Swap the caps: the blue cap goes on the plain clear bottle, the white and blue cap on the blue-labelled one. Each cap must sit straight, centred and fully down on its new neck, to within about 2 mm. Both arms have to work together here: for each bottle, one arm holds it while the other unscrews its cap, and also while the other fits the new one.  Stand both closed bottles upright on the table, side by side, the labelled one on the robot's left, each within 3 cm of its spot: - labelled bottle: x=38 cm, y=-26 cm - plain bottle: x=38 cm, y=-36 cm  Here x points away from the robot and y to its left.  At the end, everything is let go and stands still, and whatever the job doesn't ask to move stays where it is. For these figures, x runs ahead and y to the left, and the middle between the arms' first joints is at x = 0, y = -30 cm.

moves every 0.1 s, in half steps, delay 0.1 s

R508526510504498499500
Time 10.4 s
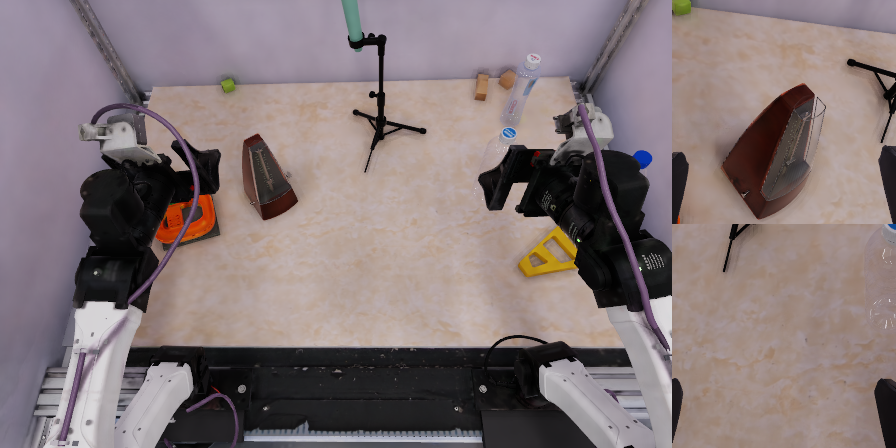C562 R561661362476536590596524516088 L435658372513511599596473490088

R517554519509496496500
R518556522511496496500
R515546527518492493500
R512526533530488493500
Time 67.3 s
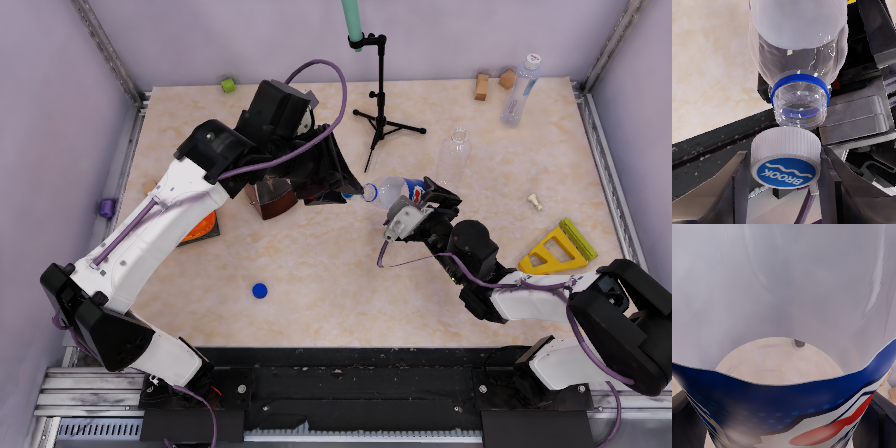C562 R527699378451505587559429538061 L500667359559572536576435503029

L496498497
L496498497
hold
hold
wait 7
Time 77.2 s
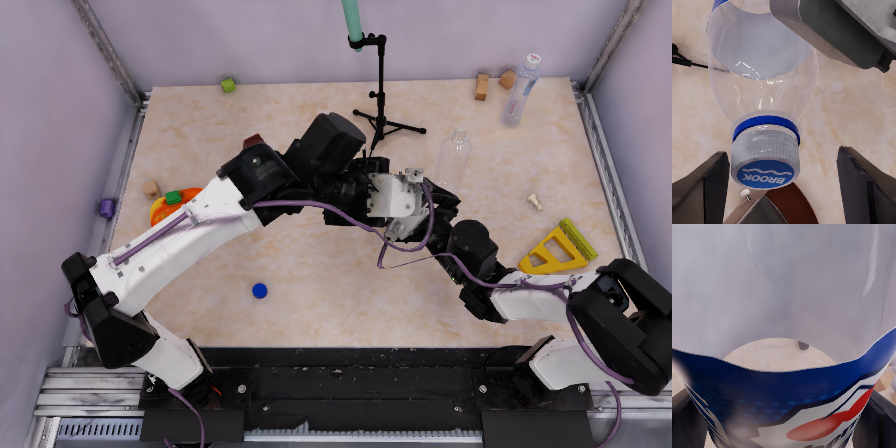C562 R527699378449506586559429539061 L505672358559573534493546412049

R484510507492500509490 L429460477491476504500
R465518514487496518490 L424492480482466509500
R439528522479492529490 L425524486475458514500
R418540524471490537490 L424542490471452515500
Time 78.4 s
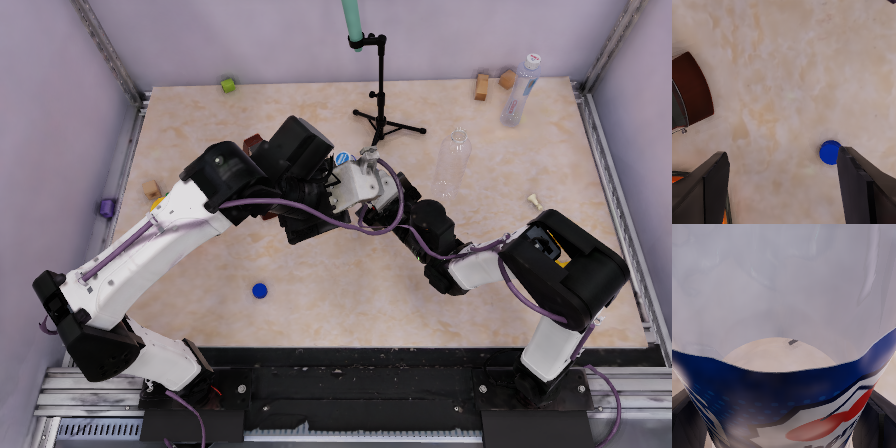C562 R508709388444511582574463555061 L484676351538586534528524407049

R414528505474480540490 L437546487477462514500
R424524503479482535490 L445542488479468515500
R420534502477482537490 L442548485479464515500
R419540500477482538490 L442550483477462514500
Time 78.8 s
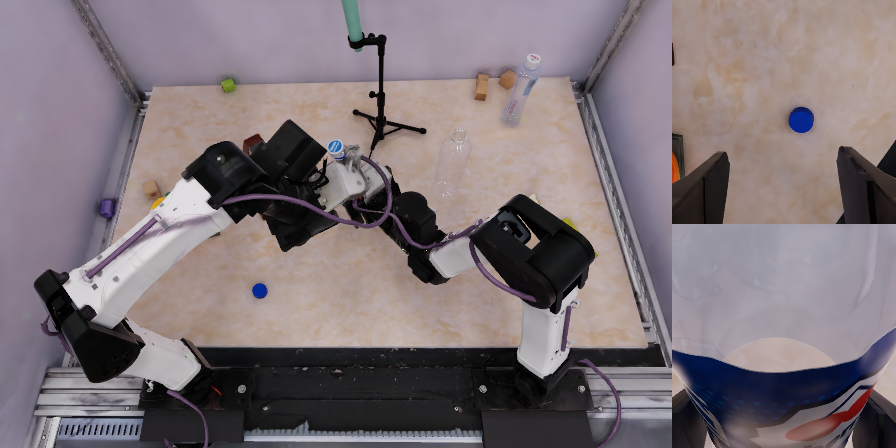C562 R499714391440510579577480561061 L478682349529591530541516410049

R427532499482482533490 L448546486479468515500
R445544492486484524490 L442554485479464515500
R462550485491486517490 L440560485477464514500
R470538486496490513490 L448556486479470515500
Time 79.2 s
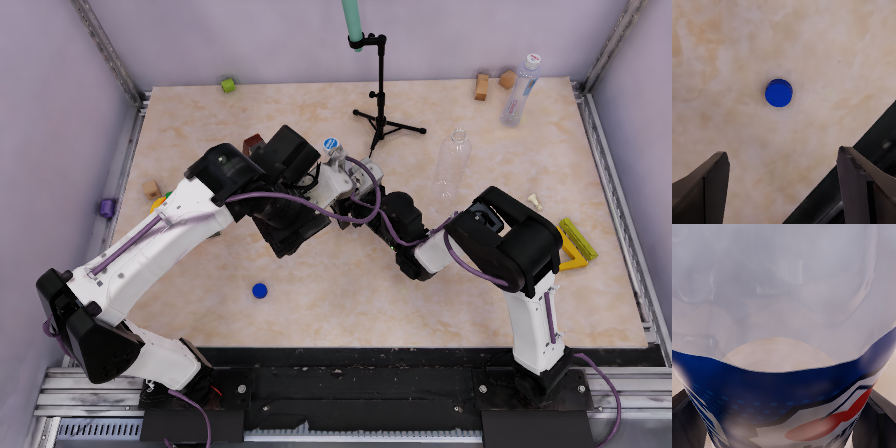C562 R491721393436510576576496565061 L470690347519595524556509418049

R474534487498490510490 L451560489481468513500
R478522486501490508490 L455562490482468511500
R480512488503490509490 L455570488482470511500
R480508486503490509490 L455576490482470511500
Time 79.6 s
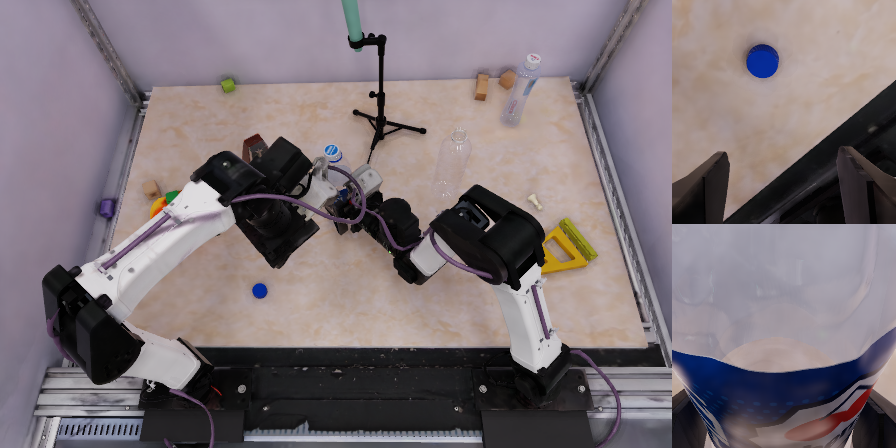C562 R490726393435510576576498565061 L464698345512598517566505425049

R482508487501492506490 L462578495486472508500
R482508485499492504490 L464586496484472507500
R484508485499492504490 L474566497489480506500
R484508485499492504528 L478566498489480506500
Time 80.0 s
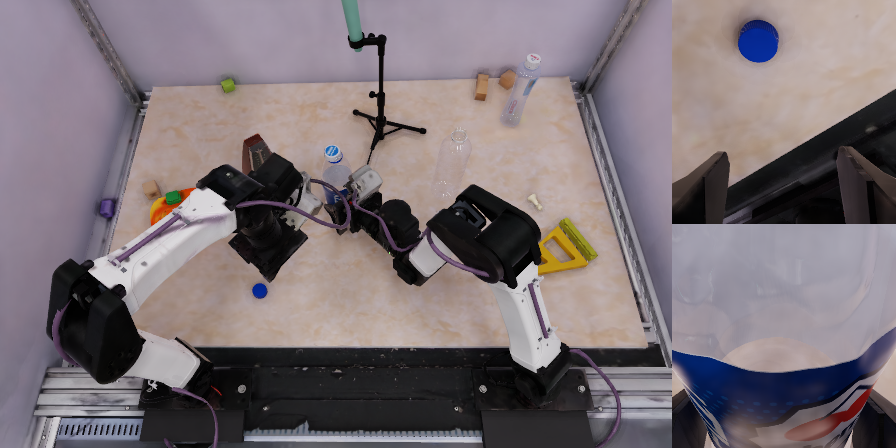C562 R490726393435508576576499565061 L457711343505599510577503436049

R484508485499492504528 L478574498487480506500
R486508487500492502526 L471594493482478507500
R490508490498494502500 L473576493482482507500
R512500476 L477574494485482505500
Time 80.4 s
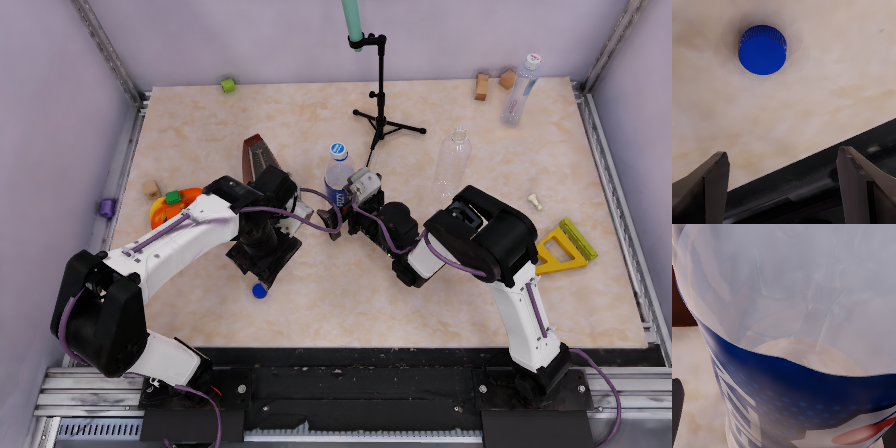C562 R488726392433507574574500568087 L454722342501600505582502443049

R531494461498498498500 L478574496487482506500
R536496460 L479568492487484506500
R548482450498500498500 L483548491487488506500
R552458448502500500500 L492522497491494503500
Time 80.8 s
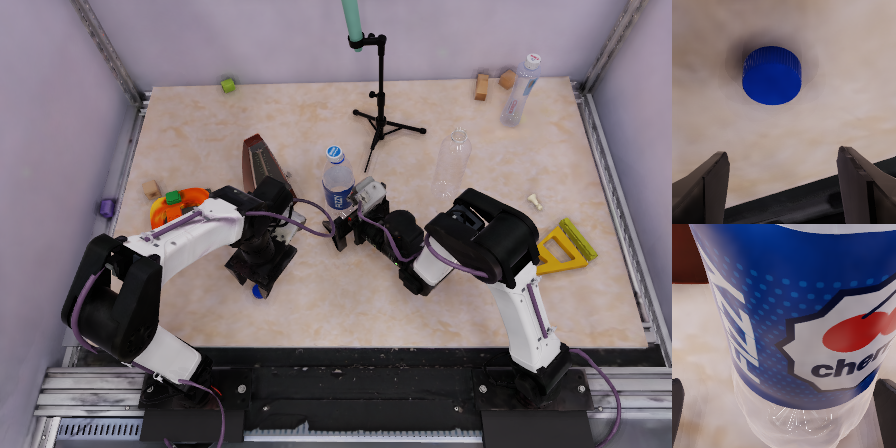C562 R492730387432512572573500568087 L452731342499600501586501449049

R550456450 L494510497496496501500
R560456458504504503500 L493508493493498503500
R570464464502510500500 L492508490491498503500
R571478468500510498500 L490508488491498504500
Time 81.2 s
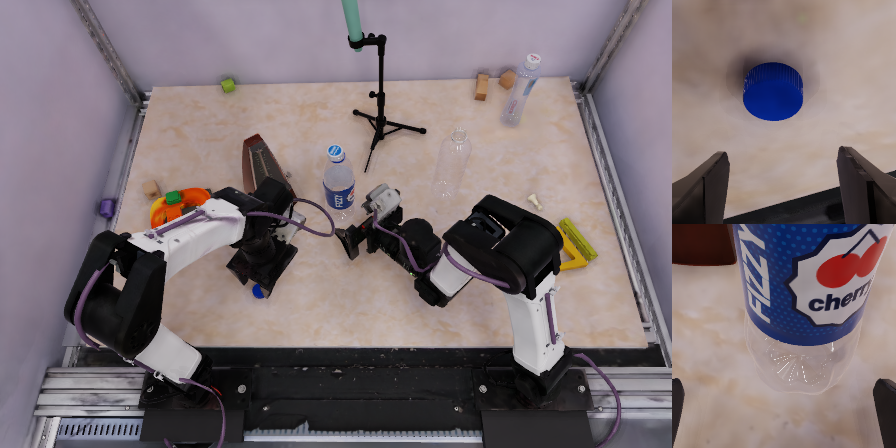C562 R499725380432511572573500569087 L452731343501600503586501450049

R583480489498518498500 L490508488491498504500
R592478510500524500500 L490506488493500505500
R606486519498530498500 L492502488493500503500
R614490521498532498500 L494500491
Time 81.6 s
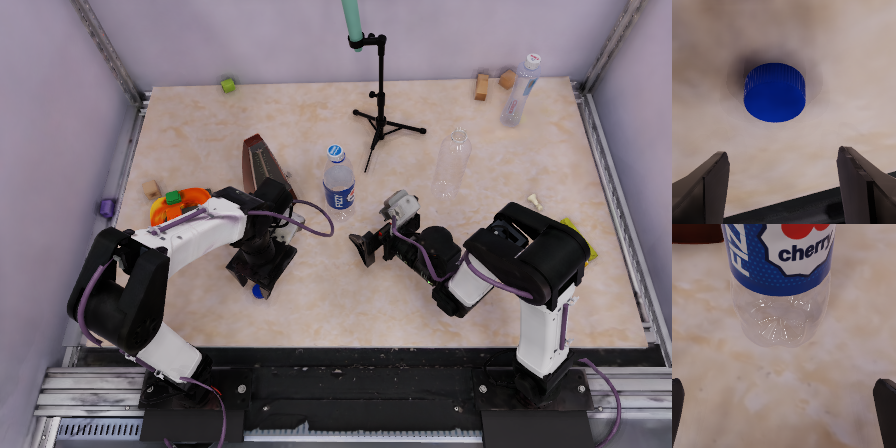C562 R510723377436512576577501564087 L452732342500600500587500450049

R615492519496534497500 L495500493
R611494518496532497500 L499500496
R613494518496534497500
R615500517495534495500
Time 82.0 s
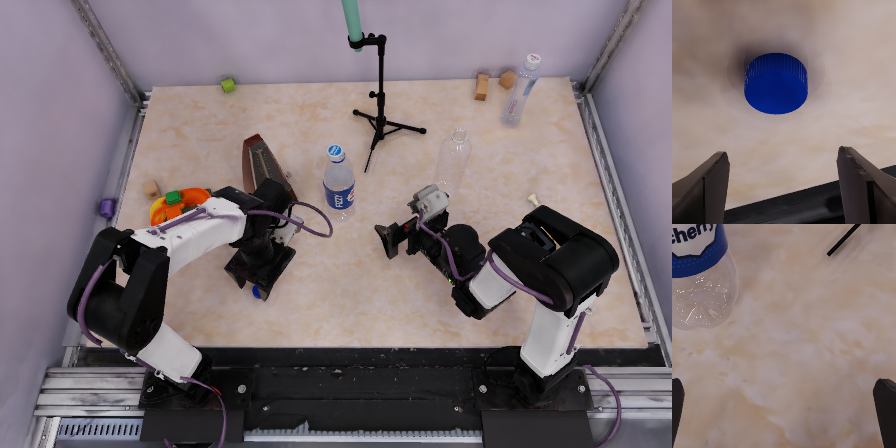C562 R522721379445511583583501555087 L451732342499600499587500451049

R614506512493534495500
R612510510491534492500
R604514507489530492500
R597516503489528494500
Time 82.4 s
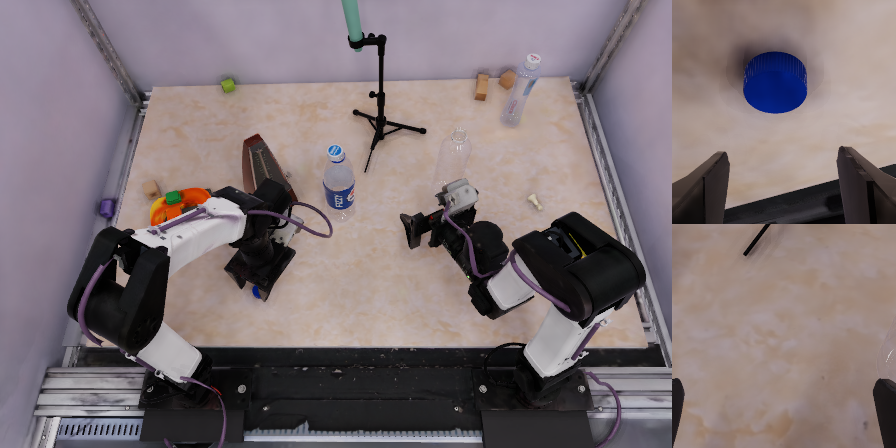C562 R537718383458511590591501542087 L451732341499600498587500451049

R586520499487524494500
R560524493487518494500
R550524491487514494500
R546524490489512494500
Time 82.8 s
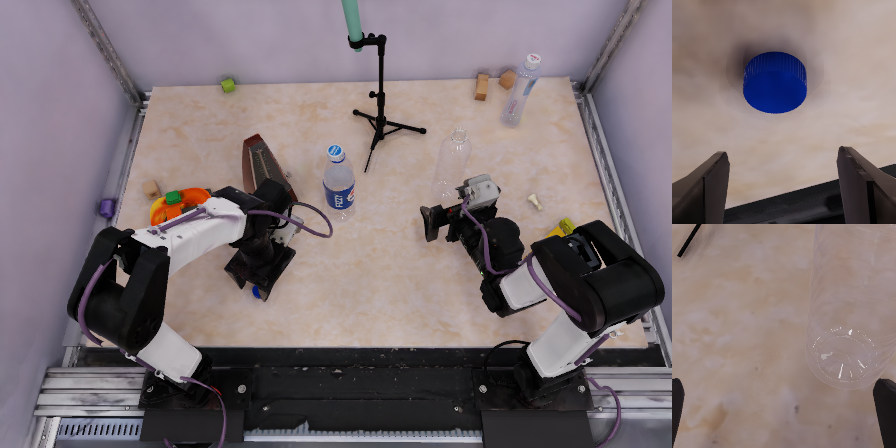C562 R545717385466512593594501534087 L451732341499600498587500451049

R550524491489514494500
R546522490491512494500
R541520489491510494500
R541518489491510494500
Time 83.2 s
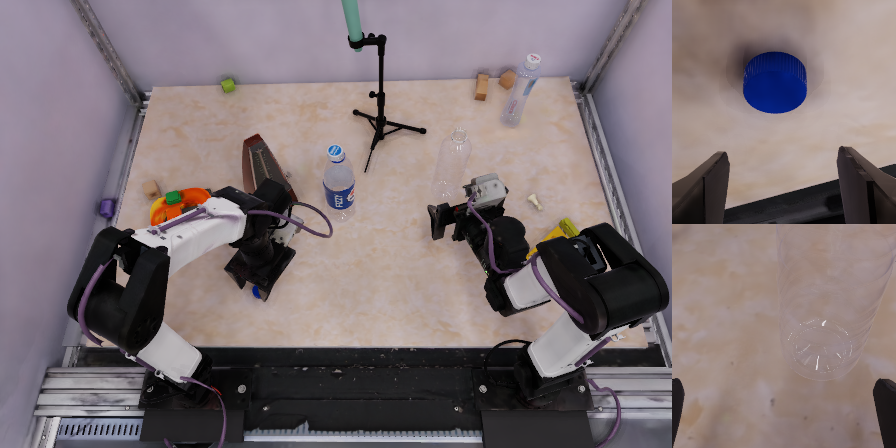C562 R550718385470513595595501530087 L451732341499600498587500451049

R539518489491510494500
R537518488491510494500
R529520487491508494500
R525522486491506494500
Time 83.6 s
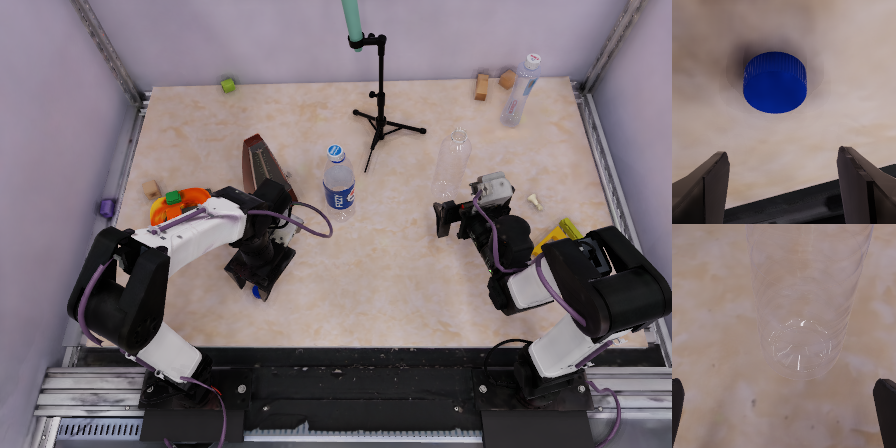C562 R553717386473513595596501527087 L451732341499600498587500451049

R523520486491506494500
R523520486491506494500
R521520485491504494500
R521520485493504495500
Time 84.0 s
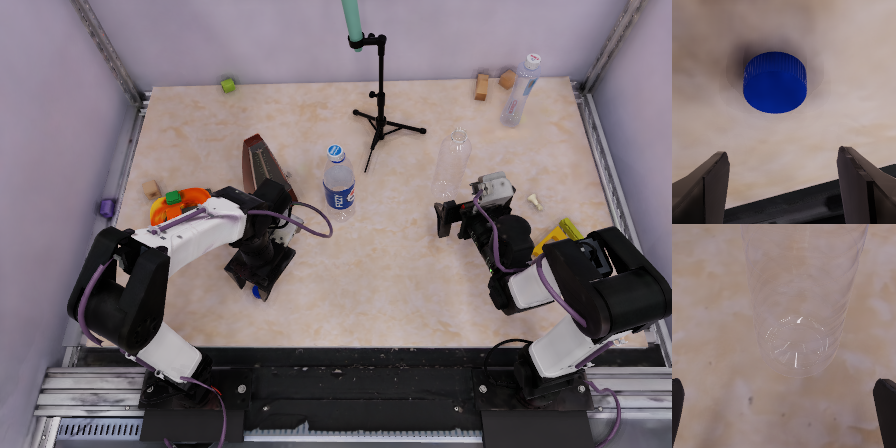C562 R553718386473514595596501527087 L451732341499600498587500451049

R519518487492504497500
R510512492494502497500
R503506496
hold
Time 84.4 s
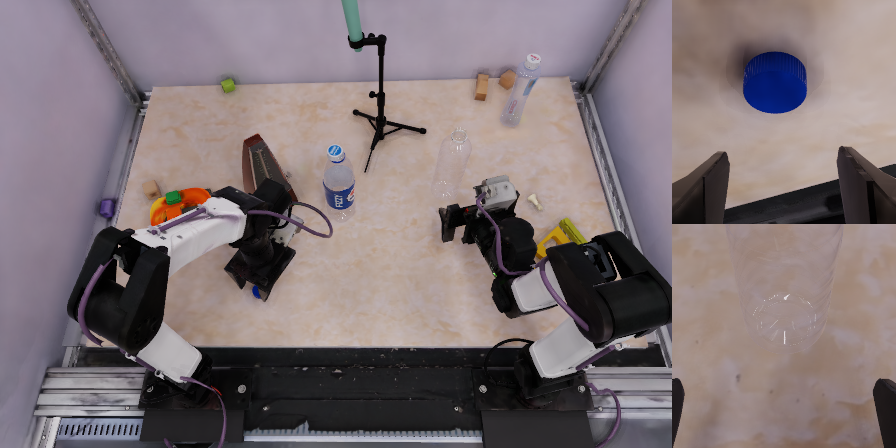C562 R556720384475518595597501525087 L451732341499600498587500451049

hold
hold
R496512524504500499500 L501508506
R491522547508500501500 L504518511
R485526574512500502500 L504530513
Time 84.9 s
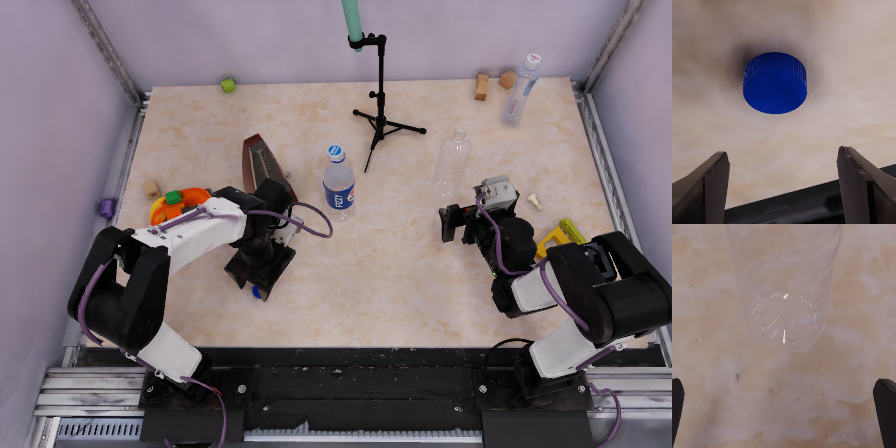C562 R555722384475519595597501525087 L451733341499600498587500451049

R479506594519500506500 L504536513
R481470580527500507500 L503526509
R483458574527500507500 L499524504
R485462562523500506500 L499520504
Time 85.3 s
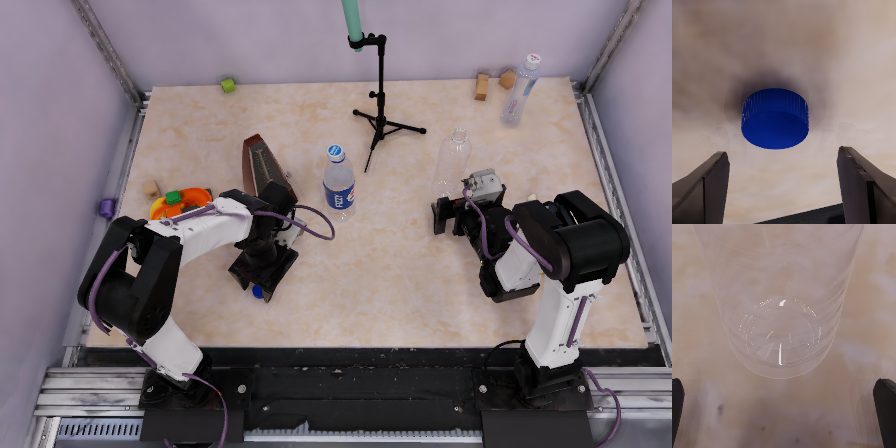C562 R553729395476518595597500525087 L452737343499600498587500450049

R484472564519500506500 L500522502
R487482548516500503500 L498518502
R489486541512500502500 L500514502
R492484535512498502500 L498510502
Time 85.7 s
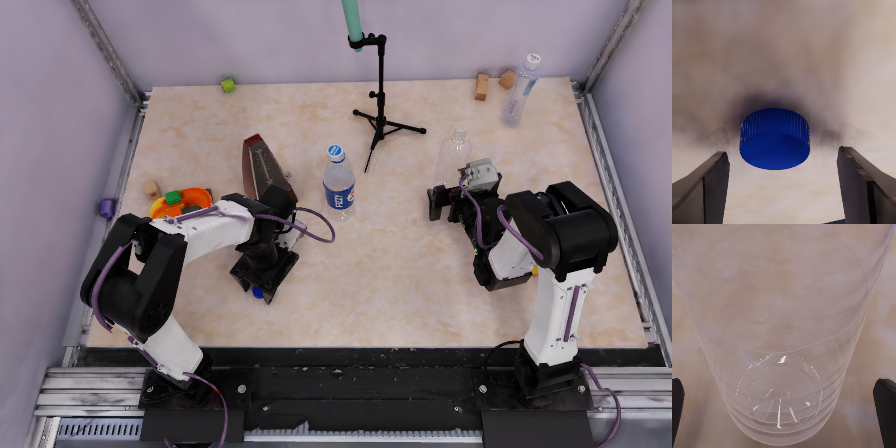C562 R552728401476514596597500525087 L452740343499600498587500450049

R491482537512500502500 L498508502
R490484535512500502500 L498508500
R490488533510500502500 L498508500
R490488531509500504500 L496508499
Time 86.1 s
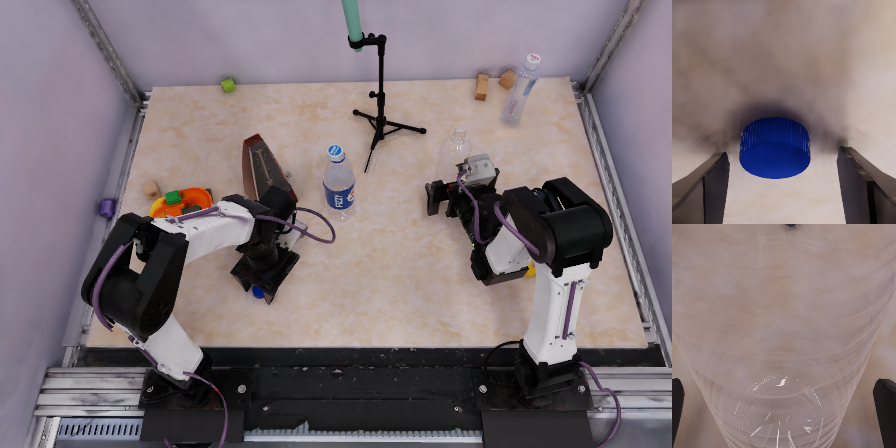C562 R551727405476512596597500525087 L452740343499600499587500450049

R490486533509500504500 L496508497
R493486527509500504500 L496506497
R494488521508500503500 L496504497
R495490515506500501500 L496504497
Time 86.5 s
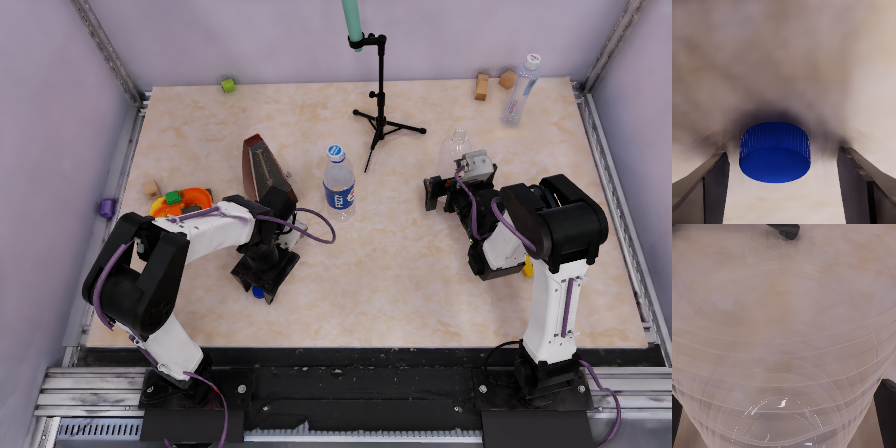C562 R550727407476510596597500525087 L452741343499600499587500450049

R496488513506500501500 L496504497
R496488513506500501500 L496504497
R496488513506500503500 L496504497
R496490511506500503500 L496504497
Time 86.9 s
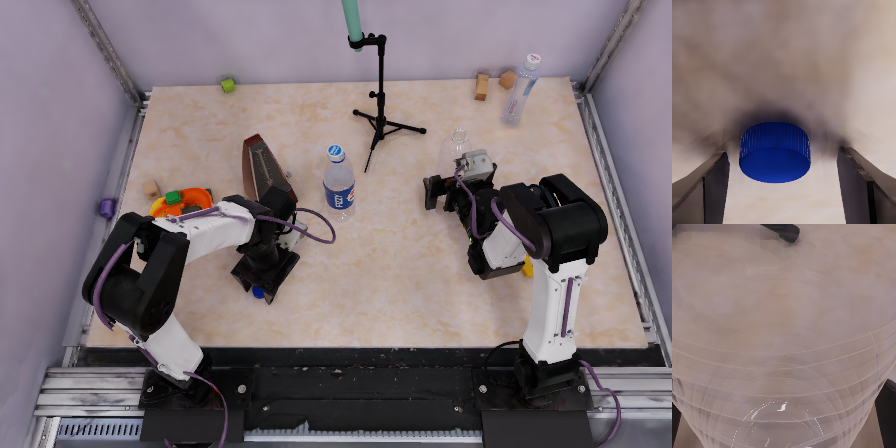C562 R550726408476509597597500525087 L452741343499600499587500450049

R497496506 L496504497
L496504497
L496504497
R500494502 L496504497
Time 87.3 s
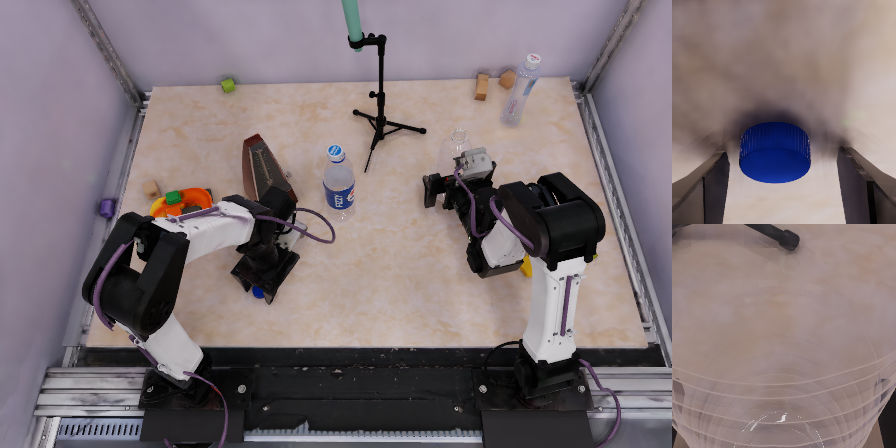C562 R550726409476508597597500525087 L452741343499600498587500450049

R500496500 L496504497
L496504497
L496504497
L496504497
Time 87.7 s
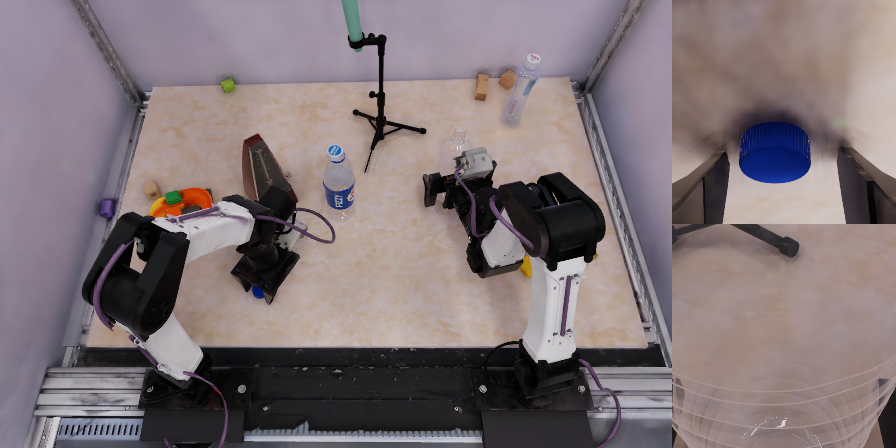C562 R550726409476507597597500525087 L452741343499600498587500450049

L496504497
L496504497
R500502500500500500460 L496504497500500500460
R500502500500500500460 L496504497500500500460
R500502500500500500460 L496502499500500502462
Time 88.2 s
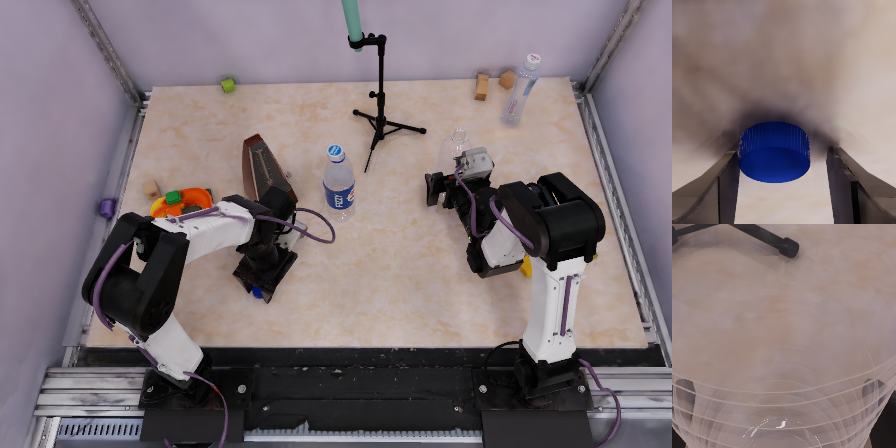C562 R550726409476507597597500525068 L452741343499600499587500450036

R500502500498500500460 L496502499500498500469
R500502500498500500460 L496502499500498500469
R500502500498500500460 L496502499500498500469
R498474498 L498470500
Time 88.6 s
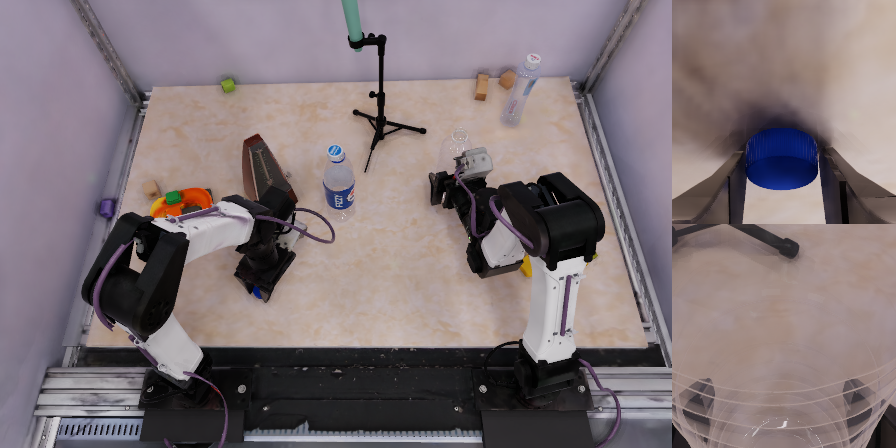C562 R550726409476507597597500525059 L452741343500600498587500450032

R498446498500498498490 L500438500
R490432486502496490490 L514412502501492494490
R484424475507494483490 L532390514507486485490
R477440461509490475490 L547380521510480477490
R478480462500492476490 L539410511505482483490
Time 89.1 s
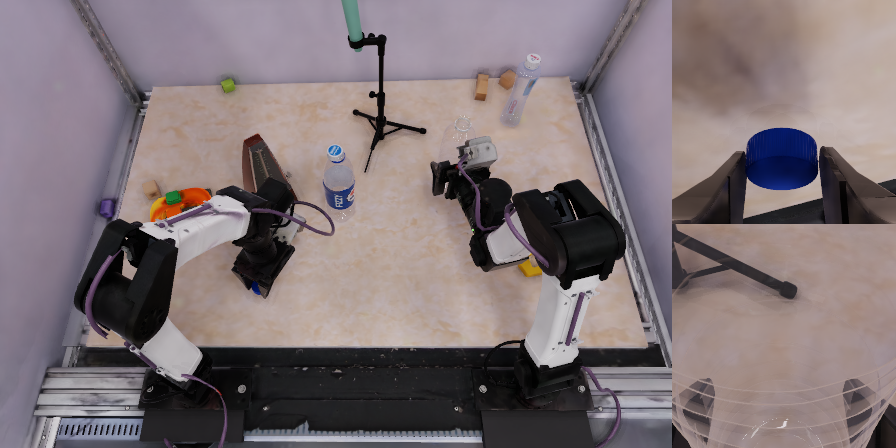C562 R549714409475502597597498526059 L453733344502600499588498452032

R477498457499490471490 L542416505501480482490
R479498458502492468490 L546416502500476478490
R476492451506490465490 L555406508503474474490
R473480448511490463490 L562394515507470471490
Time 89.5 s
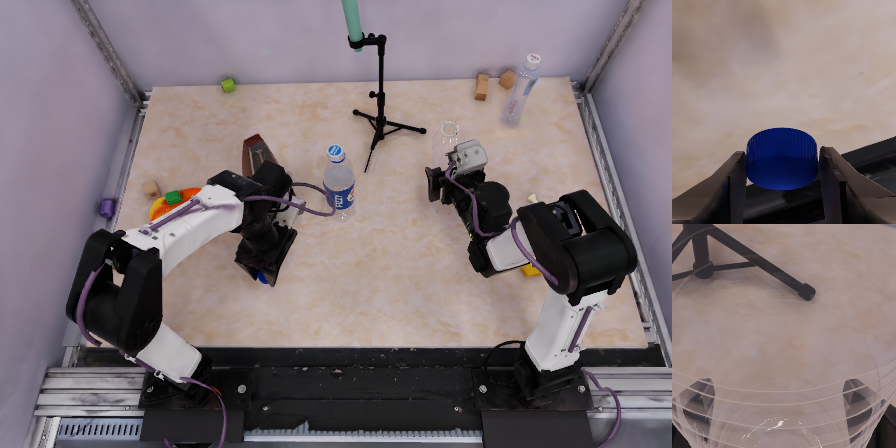C562 R544712403468505595594486532059 L459722345511599500592489462032

R476476451513492464490 L567388514508470469490
R480478452513494464490 L565392512506470469490
R482480452513494464490 L566392508506472469490
R482482452513494462490 L568390506506472467490
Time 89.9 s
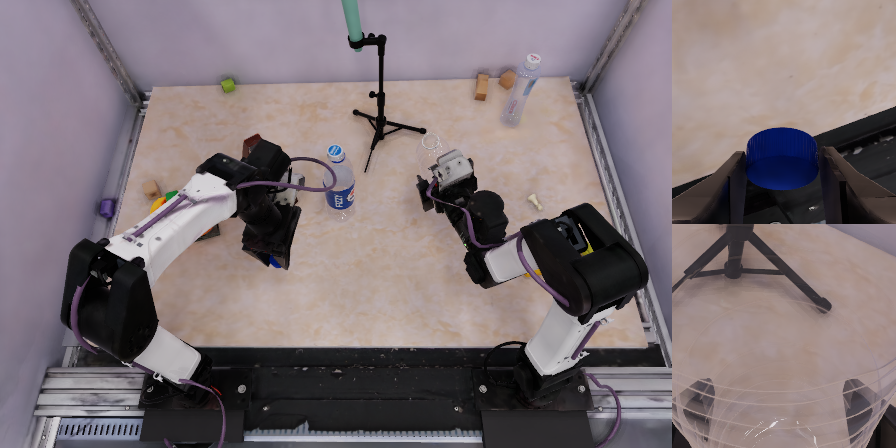C562 R539708397463502593588471536059 L467711349523597506594479474032

R482484452511494461490 L566390506506472467490
R482484452511494461490 L568386508506472467490
R483486450511494461490 L568384508506472467490
R487490451511494461490 L568386508508472467490
